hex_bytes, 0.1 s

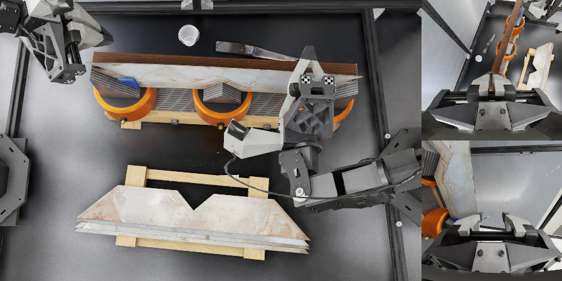R 139 542 270, 7 13 99, -2 -99 14, 55. L -176 542 319, 62 75 25, 29 9 -95, 0. Camera 805, -1 97 26, 100 1 0

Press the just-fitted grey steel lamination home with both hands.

77D81681B7FA80B7E92817EB816800800800800FFF
